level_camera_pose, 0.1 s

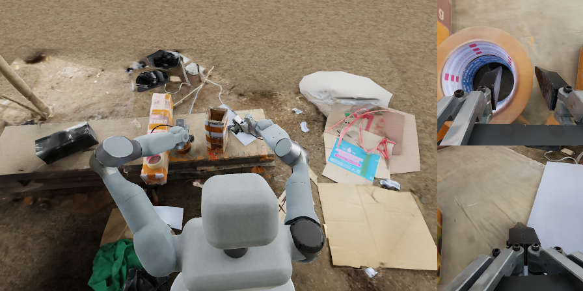R 29 1178 929, -71 55 45, 54 0 84, 0. L -193 1111 793, 2 84 54, 100 0 -4, 41. Camera 1186, -1 83 56, 100 2 0
R507795482429555545554500584000 L452778448502584554600500496041

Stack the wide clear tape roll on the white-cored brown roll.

R512794483430555545554500584000 L452776447502584555600500496043
